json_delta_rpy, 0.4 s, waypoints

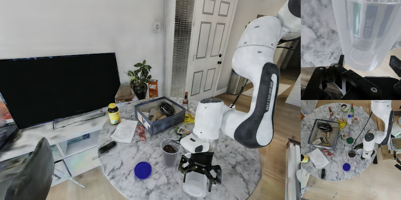R 319 303 68, -14 30 -94, -91 -42 0, 88. Camera 238 612 586, 66 -61 -45, -69 -73 -2

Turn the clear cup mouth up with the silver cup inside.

{"arm": {"position": {"x": 2.3, "y": 3.4, "z": -11.8}, "rotation": {"roll": 0.6, "pitch": 0.6, "yaw": 0.7}}}
